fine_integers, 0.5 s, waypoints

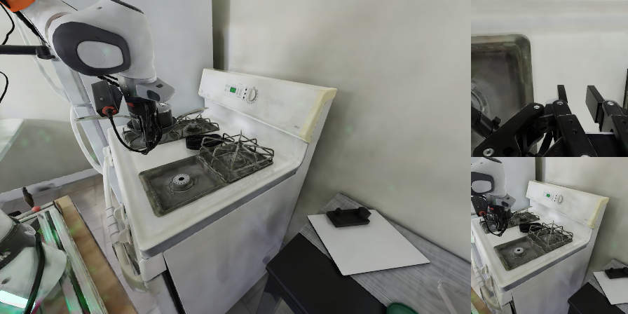R 360 120 95, 2 25 -97, 28 93 24, 27. Camera 151 -411 353, 68 51 -53, 62 -78 5
35975,12013,9513,-4462,-30650,-3850,2740

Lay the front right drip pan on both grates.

33221,8269,2890,-3642,-30639,-4899,2734
